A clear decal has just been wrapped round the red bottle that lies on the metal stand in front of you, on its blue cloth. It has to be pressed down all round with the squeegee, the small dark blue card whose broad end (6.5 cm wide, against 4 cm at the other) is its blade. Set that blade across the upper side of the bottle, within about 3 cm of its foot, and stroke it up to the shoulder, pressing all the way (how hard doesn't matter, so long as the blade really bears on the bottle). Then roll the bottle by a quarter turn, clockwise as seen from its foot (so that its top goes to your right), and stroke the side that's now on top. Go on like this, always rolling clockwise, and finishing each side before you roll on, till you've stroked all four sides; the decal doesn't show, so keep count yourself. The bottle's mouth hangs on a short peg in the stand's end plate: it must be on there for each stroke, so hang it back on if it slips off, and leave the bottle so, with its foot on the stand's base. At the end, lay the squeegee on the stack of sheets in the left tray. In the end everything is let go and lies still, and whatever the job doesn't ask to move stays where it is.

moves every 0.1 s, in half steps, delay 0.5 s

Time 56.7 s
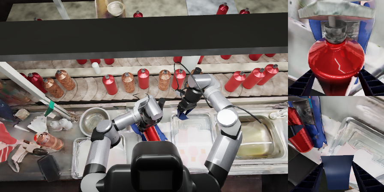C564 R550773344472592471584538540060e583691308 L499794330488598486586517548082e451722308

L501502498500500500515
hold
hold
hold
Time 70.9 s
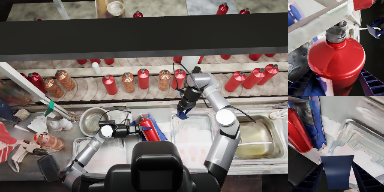C564 R550772345473592471583537541060e581693309 L502793330587544521546411496082e402746268

L502496499485492537490e537492553
L502496499483490535490
L502496501483490535490
Re496490501 L502498499483490537490
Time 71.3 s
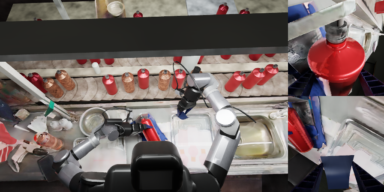C564 R550772345473592471583537541060e581693309 L501794330573565521565424510082e400739276

Re496488501 L501496502483490537490
R504500501 L501496502483490537490
L501498502483490537490
L502498501483490537490
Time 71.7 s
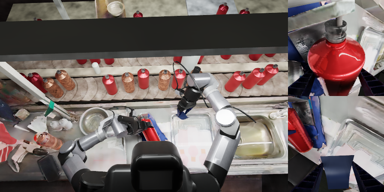C564 R550772345473592471583537541060e581692309 L500794330551585516581447525082e409736288

L499498502482490539490
L498496501483490537490
L497496503483488535490
L497498503485490529490
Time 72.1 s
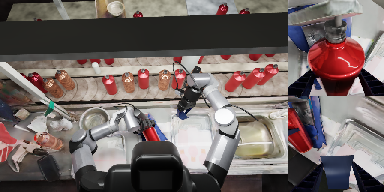C564 R550773345473592471583537542060e581691309 L500794329521598505590478538082e426730301

L497498503487492523490e564452517
L495498503489494516490e544454515
L495498511497494512490
L497502503498498508490
